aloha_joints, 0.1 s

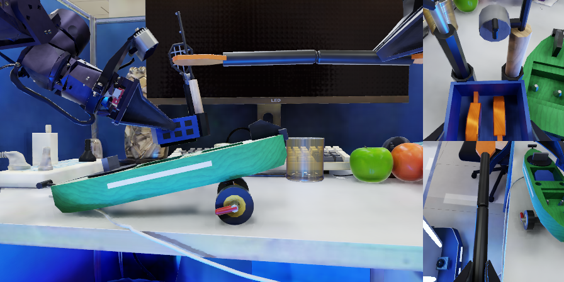R joints -2 81 62 -70 -56 -91, 246 -169 175, 3 83 -56, 100 -3 0, 10. L joints -16 110 72 -4 50 37, 428 52 117, 25 -87 -43, -96 -28 1, 60. Camera -33 -16 111, 100 0 -4, 0 -100 0
[-0.285, 1.917, 1.264, -0.077, 0.865, 0.649, 0.68, -0.039, 1.411, 1.091, -1.223, -0.982, -1.595, 0.12]

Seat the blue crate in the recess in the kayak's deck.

[-0.315, 1.891, 1.282, -0.111, 1.010, 0.760, 0.22, -0.039, 1.411, 1.091, -1.223, -0.982, -1.595, 0.00]
